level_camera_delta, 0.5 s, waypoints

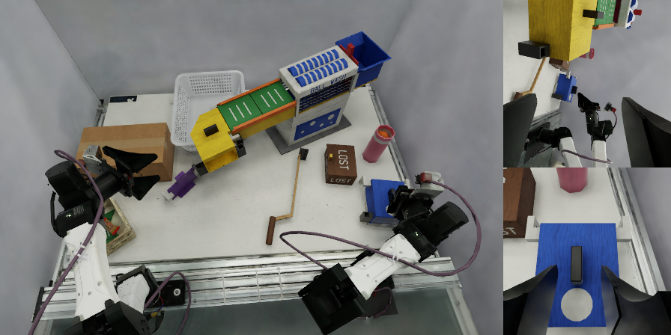R 427 795 372, 11 35 93, 99 -1 -12, 42. L -264 659 389, 56 24 79, 17 -97 18, 82. Camera 932, -1 86 51, 100 1 0

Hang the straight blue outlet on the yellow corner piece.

R498502502500499501499 L498514501496499498501
